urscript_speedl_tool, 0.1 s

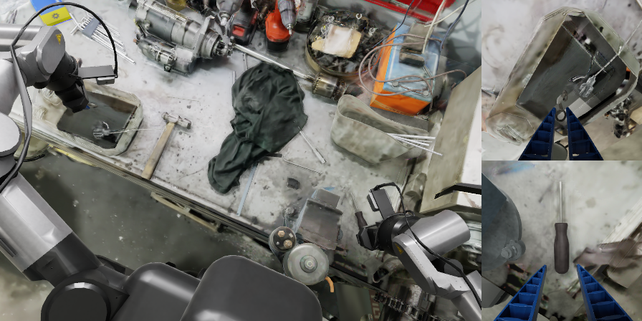R 338 949 72, -4 99 13, 96 0 26, 42. L -420 886 411, 0 100 1, 37 1 -93, 14. Camera 996, 0 96 27, 100 0 0

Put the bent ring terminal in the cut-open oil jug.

speedl(in_tool([0.000, 0.000, 0.000, 0.00, 0.00, 0.00]), a=5) # right
rq_move(150) # right
speedl(in_tool([0.000, 0.001, 0.057, 0.00, 0.00, 0.00]), a=5) # left
rq_move(255) # left
